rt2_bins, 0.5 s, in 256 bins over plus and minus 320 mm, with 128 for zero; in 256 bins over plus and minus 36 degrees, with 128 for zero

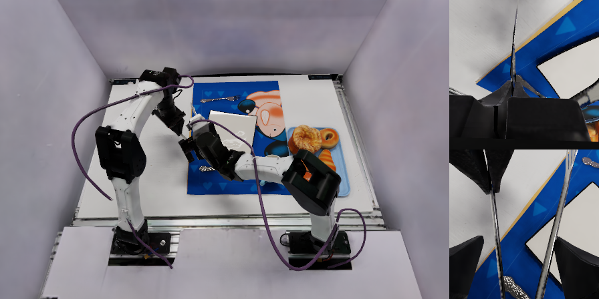R 341 120 125, 74 54 -39, 59 -81 1, 85. L 384 193 136, 4 7 -100, 71 -71 -3, 4. Camera -110 -1 898, 48 2 -88, 0 -100 -2

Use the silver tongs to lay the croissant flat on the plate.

0 128 128 128 129 129 128 0 128 128 128 128 128 128 255
